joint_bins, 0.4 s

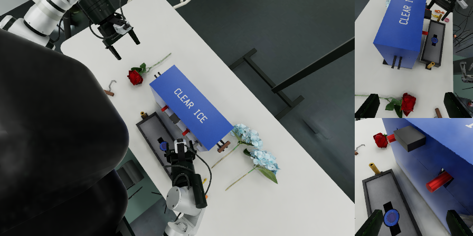R joints 6 -38 17 -127 -59 45 -136, 231 -98 179, 37 70 -62, 88 -48 -1, 87. L joints -10 55 30 -106 101 101 149, 274 317 330, 9 -67 -74, -96 -26 12, 88. Camera 202 -124 894, 12 18 -98, 82 -58 0

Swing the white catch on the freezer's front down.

129 120 124 134 112 123 117 255 128 128 128 128 128 128 128 255
